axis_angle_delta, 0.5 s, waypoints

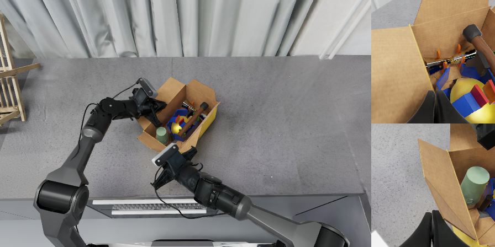R 271 60 139, 58 57 -58, 70 -71 -1, 0. L 469 67 130, 46 -66 -59, -83 -55 -2, 0. Camera 6 -14 864, 47 0 -88, 0 -100 0

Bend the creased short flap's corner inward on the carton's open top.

right position: 1.5 -0.6 4.1; rotation: 0.44 -0.84 0.31 5.6
left position: -0.4 0.2 -1.5; rotation: 0.36 0.92 -0.13 2.2
